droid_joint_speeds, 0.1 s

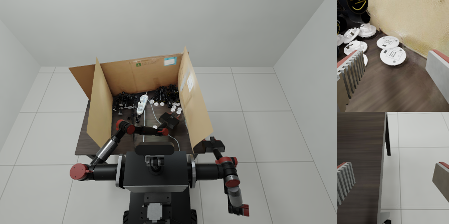R joints 66 -70 -71 -136 28 65 2, 310 -386 70, 77 4 -63, 2 -100 -3, 70. L joints -6 124 60 -61 160 -36 40, 536 -138 51, 74 -53 -41, -58 -82 0, 54. Camera -166 -39 1324, 49 -2 -87, -1 -100 2

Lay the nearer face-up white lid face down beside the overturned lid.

[0.00, 0.00, 0.00, 0.00, 0.00, 0.00, 0.00, 0.00, 0.12, -0.02, -0.02, 0.19, -0.02, 0.12, 0.13, 0.22]
